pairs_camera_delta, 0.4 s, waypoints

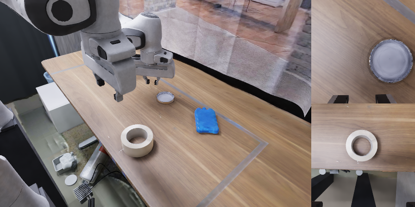R -123 -39 521, -3 80 60, 65 47 -60, 78. L -16 -97 888, 2 79 61, 98 12 -18, 26. Camera 586, 0 -78 -62

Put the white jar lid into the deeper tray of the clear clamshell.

L: position x=+22 y=+13 z=+16 rotation rx=+1.0 ry=-2.1 rz=-0.1 grip=+2
